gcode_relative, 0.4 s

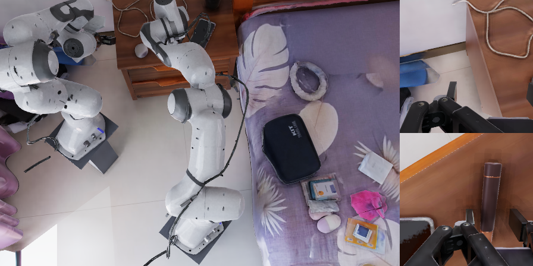R 511 277 456, 1 0 -100, -26 96 0, 50. L 307 469 582, 50 29 -82, 50 -87 0, 88. Camera -189 -431 2303, 23 18 -96, 61 -79 0

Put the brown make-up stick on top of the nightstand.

T1 G91 G1 X-7.6 Y-39.4 Z60.2 A0.1 B0.1 C0.0 S50.2
T2 G91 G1 X0.0 Y0.0 Z0.0 A0.0 B0.0 C0.0 S88.8
